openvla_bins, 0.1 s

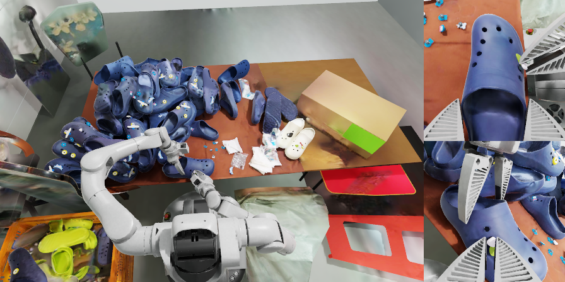R -99 191 1339, -38 -31 87, 67 -74 2, 14. L -175 145 1373, 25 53 81, 6 83 -56, 109. Camera 1298, -1 -55 -84

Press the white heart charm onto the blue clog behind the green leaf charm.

128 128 129 128 128 128 0 128 128 128 128 128 128 216
